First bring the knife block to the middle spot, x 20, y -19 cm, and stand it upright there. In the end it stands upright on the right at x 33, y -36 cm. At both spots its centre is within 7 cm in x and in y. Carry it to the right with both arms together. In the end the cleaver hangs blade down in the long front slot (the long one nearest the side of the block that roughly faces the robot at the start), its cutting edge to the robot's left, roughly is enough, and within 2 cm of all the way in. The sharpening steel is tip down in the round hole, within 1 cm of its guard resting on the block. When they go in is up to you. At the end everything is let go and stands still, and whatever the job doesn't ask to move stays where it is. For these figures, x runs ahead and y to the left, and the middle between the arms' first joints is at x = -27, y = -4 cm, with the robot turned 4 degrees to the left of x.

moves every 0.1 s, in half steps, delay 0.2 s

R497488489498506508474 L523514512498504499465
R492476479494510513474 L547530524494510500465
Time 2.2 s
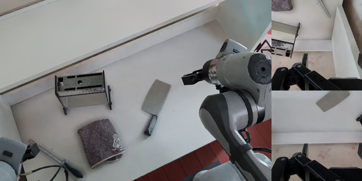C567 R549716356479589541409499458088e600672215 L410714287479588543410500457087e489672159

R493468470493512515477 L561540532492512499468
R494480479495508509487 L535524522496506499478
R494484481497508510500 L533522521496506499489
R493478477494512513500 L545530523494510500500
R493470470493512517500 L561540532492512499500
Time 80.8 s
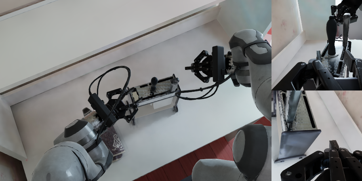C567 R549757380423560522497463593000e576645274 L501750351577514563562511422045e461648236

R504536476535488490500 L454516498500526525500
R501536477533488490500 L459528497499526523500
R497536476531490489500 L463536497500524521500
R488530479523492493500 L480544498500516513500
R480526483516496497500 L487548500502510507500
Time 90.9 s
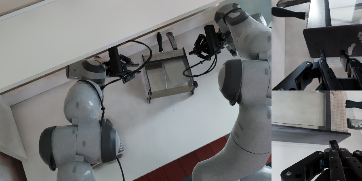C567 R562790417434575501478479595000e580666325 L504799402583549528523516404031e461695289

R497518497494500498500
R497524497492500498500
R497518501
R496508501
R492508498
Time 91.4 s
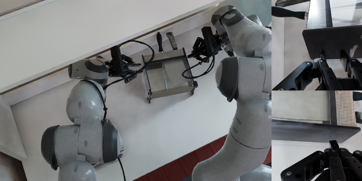C567 R561796417435576497478484596000e580670329 L505800403582550528523516404031e462696290

R489512496
R488512498
R492508499
hold
hold
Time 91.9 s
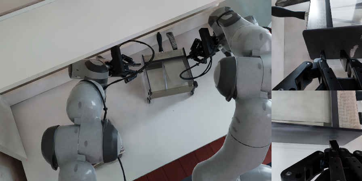C567 R559798417435576497477485596000e579671330 L505800403582550528523516404031e462696290

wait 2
L504500501
R494502498 L515500505
R489502496 L520500504
R485500495 L517502506
R485498495 L518500504
R479498493 L522498505
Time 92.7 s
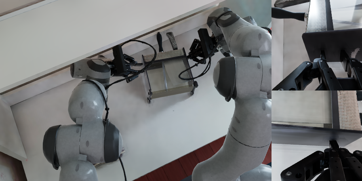C567 R558799417435576497478485596000e579671330 L507800404582550527523516404031e463696290

R473498491 L527498507
R467498491 L534498507
R461498490 L535498507
R456498488496498505500 L537498508
R452498485496496505500 L535498507
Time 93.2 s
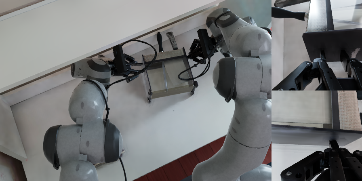C567 R559799417437577498478484596000e578670329 L507800404582551528523516404031e464696290

R450498486496496507500 L535498507
R451498484496496507500 L534498505
R451498484496496507500 L534498505
R451498484496496507500 L534496505
R451498484496496507500 L532496504
R451494482498496508500 L533492502503500497500
R451488482498496508500 L533488502505500497500
R452480478502496507500 L534480498511500499500
R454472473503496509500 L537472495515500501500
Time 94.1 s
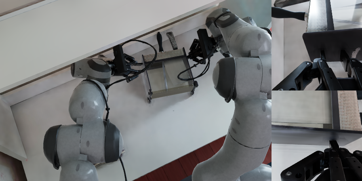C567 R558799417437578499478484596000e578670329 L507800404581551527522516404031e464696290

R456468467505496510500 L540464492515500499500
R456468467505496510500 L543458491518500497500
R455470471503496509500 L542458493518500495500
R453470470503496509500 L542458493516500495500
R454476474501496509500 L541464497511502493500
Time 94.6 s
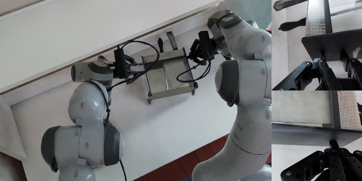C567 R558794414436577505479476595000e578665324 L507797402579551534521529407031e464690287

R453482476499496508500 L540470498508502494500
R452488480498494508500 L540476500504502493500
R451490482497494510500 L541476503502500492500
R451490482497496510500 L541476503502500492500
R451490482495496509500 L541476505502502492500
